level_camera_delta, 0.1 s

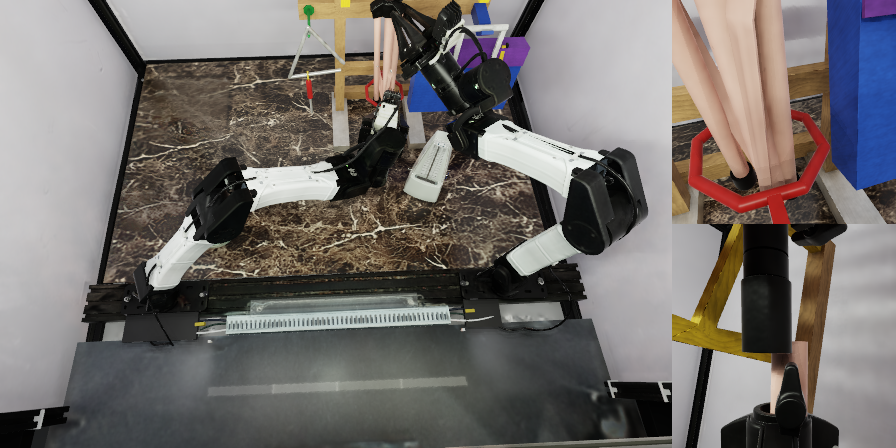R 108 443 571, -63 -48 61, 74 -13 66, 17. L 115 694 559, 23 18 96, 97 4 -24, 51. Camera 878, -1 92 38, 100 1 0

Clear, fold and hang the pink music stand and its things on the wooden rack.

R498492508500497500483 L500500500500500500459
